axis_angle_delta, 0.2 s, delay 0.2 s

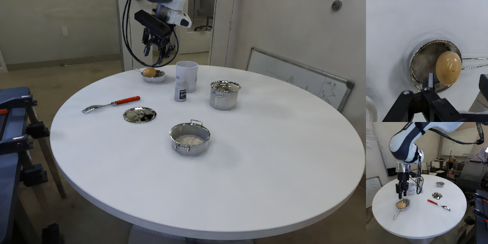R 620 297 89, -22 31 -92, -49 78 38, 62. Camera 314 -594 361, 39 77 -51, 90 -43 3

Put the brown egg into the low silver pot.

position: 0.8 0.4 0.2; rotation: 0.27 -0.86 0.43 1.5; gripper: 6.2
